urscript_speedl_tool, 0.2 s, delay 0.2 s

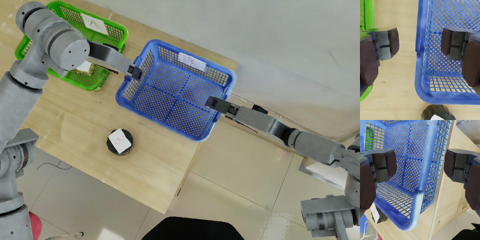R 88 896 325, -51 68 52, 70 68 -21, 80. L -213 888 452, 18 96 23, 91 -7 -41, 74. Camera 1712, -4 95 30, 100 4 0

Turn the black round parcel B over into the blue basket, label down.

speedl(in_tool([0.006, -0.003, -0.030, 0.04, -0.02, -0.03]), a=5) # right
rq_move(25) # right
speedl(in_tool([-0.018, 0.001, -0.058, 0.00, 0.00, 0.00]), a=5) # left
rq_move(36) # left
